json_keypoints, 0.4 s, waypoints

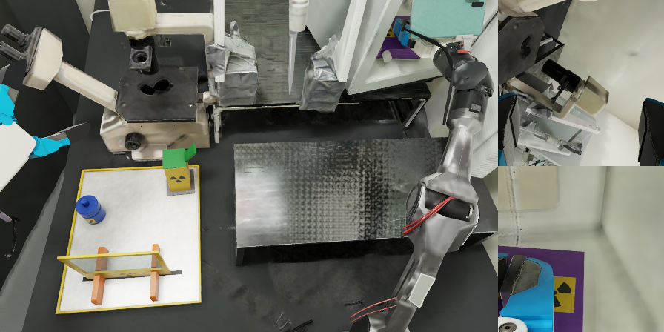R 694 -514 307, 95 -7 -30, -8 -100 -3, 11. L 453 265 382, 92 -36 -16, 32 44 84, 125. Camera -3 10 856, 50 -12 -86, -14 -99 6
{"right": {"points": [579.3, -505.5, 342.1, 694.8, -498.0, 307.0, 692.4, -529.2, 306.2]}, "left": {"points": [342.8, 307.3, 401.5, 476.3, 296.6, 442.9, 430.2, 232.5, 321.4]}}

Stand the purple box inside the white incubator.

{"right": {"points": [577.5, -512.5, 338.9, 694.3, -490.5, 302.4, 688.3, -555.5, 302.3]}, "left": {"points": [342.9, 307.4, 401.4, 476.5, 296.7, 442.9, 430.1, 232.4, 321.0]}}
